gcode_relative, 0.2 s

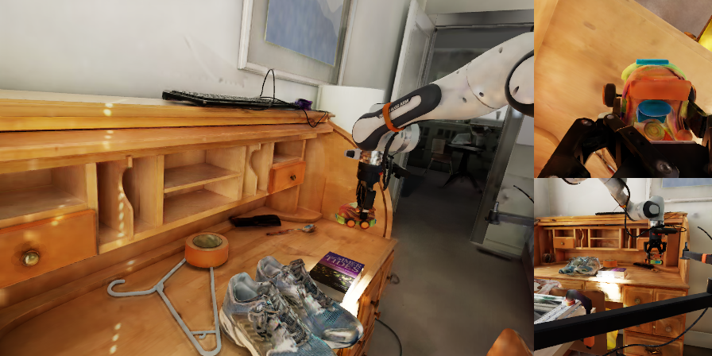R 578 -497 124, 0 0 -100, -45 89 0, 65. Camera 362 466 456, 50 -83 -26, -84 -54 10

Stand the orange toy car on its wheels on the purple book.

G91 G1 X-2.4 Y26.2 Z-0.8 A0.0 B-0.2 C-2.7 S25.0
